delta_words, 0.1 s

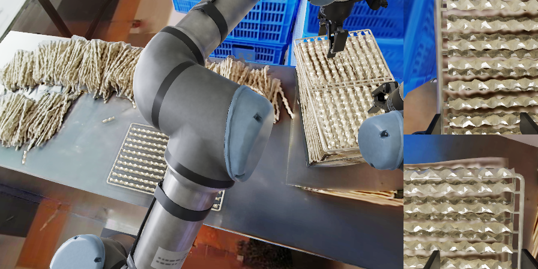R 364 601 293, 3 100 9, 5 9 -99, 88. L 299 598 569, 9 99 -5, 5 -5 -100, 88. Camera 757, -10 89 45, 99 11 0

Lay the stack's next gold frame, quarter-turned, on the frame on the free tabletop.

R left 14 up 2 near 1 ccw 2 close 1 L left 22 up 1 near 12 tipnear 1 ccw 3
